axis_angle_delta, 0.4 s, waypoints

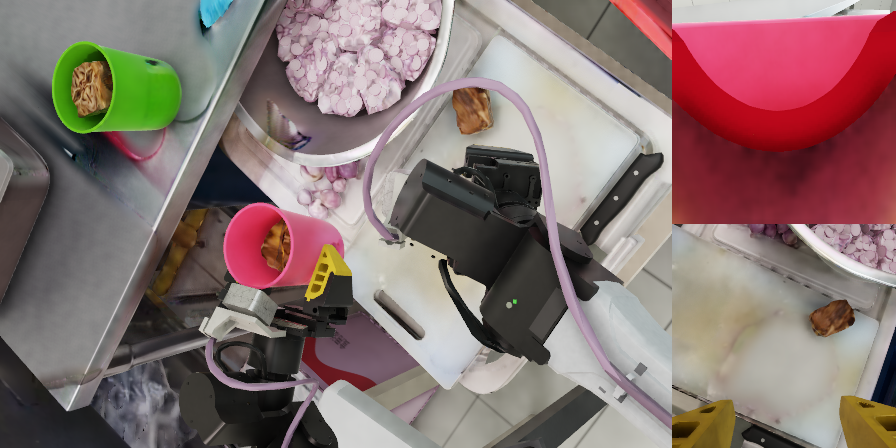R 304 19 193, 38 44 -81, 84 -54 10, 54. L 328 239 191, 86 -49 -14, -49 -87 1, 77. Camera 212 -288 960, 14 52 -85, -31 -79 -53

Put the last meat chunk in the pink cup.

right position: 4.7 1.3 -4.5; rotation: 0.34 -0.33 -0.88 37.4; gripper: 5.4
left position: 0.2 1.3 0.6; rotation: 0.00 0.18 0.98 3.7; gripper: 3.6
